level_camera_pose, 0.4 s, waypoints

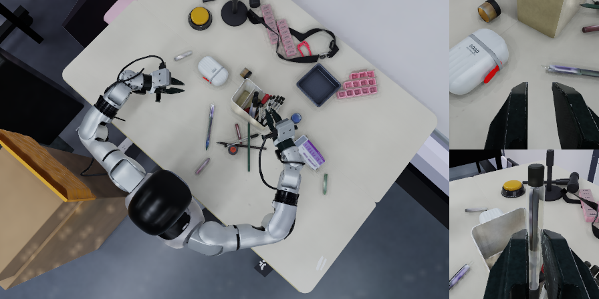R 124 1123 236, -39 18 90, 92 7 38, 8. L -149 1195 330, 86 51 0, 1 -1 -100, 16. Camera 1328, -1 99 11, 100 1 0
R531781309461518590592507538008 L463799332586551500501499400016

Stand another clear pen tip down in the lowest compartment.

R531788309465513593593509534000 L463799333586551501501499400016
